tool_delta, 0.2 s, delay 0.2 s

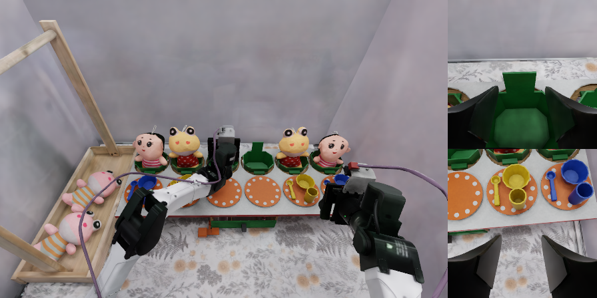R 327 555 336, 6 51 86, 100 0 -7, 54. L 15 635 640, 0 13 99, 100 0 0, 66. Camera 810, 2 71 70, 100 -3 0

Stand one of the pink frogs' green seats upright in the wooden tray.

R500500500500500500501 L507497522504501498500
